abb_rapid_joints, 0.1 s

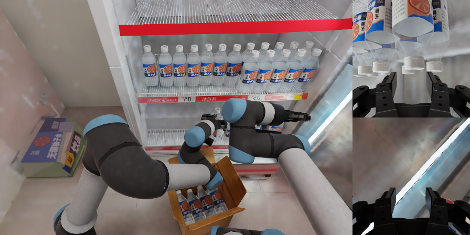R joints -190 -110 128 -147 -156 184, 352 -457 717, 10 -94 -32, 68 30 -67, 40. L joints -240 -55 103 -201 -72 172, 564 -250 498, 69 -58 -43, 65 76 1, 40. Camera -59 0 1216, 67 -3 -74, -7 -100 -2
T_ROB_R: MoveAbsJ [-189.8,-109.5,127.7,-146.9,-155.5,183.8], vmax, fine, tool0;
T_ROB_R: g_MoveTo 40.1;
T_ROB_L: MoveAbsJ [-239.8,-54.8,102.6,-200.8,-72.2,171.7], vmax, fine, tool0;
T_ROB_L: g_MoveTo 40.0;

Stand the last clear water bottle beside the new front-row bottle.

T_ROB_R: g_MoveTo 40.2;
T_ROB_L: MoveAbsJ [-239.7,-58.5,104.9,-198.4,-73.3,171.8], vmax, fine, tool0;
T_ROB_L: g_MoveTo 39.8;
